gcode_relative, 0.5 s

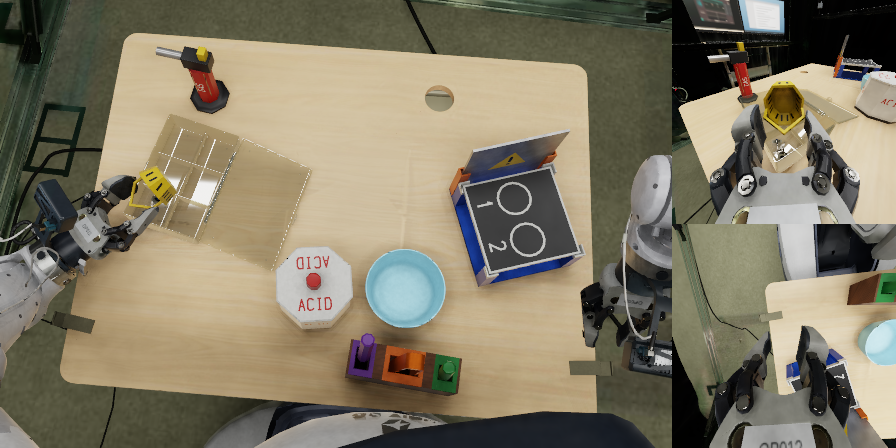R 268 -286 152, -49 5 -87, 10 99 0, 36. L 431 365 80, 67 -74 9, -74 -67 4, 54. Camera 125 50 1030, 29 2 -96, 8 -100 0

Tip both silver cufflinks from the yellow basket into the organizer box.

T1 G91 G1 X0.0 Y0.0 Z0.0 A0.0 B0.0 C0.0 S36.4
T2 G91 G1 X1.8 Y-2.7 Z2.5 A2.6 B2.4 C0.6 S14.3
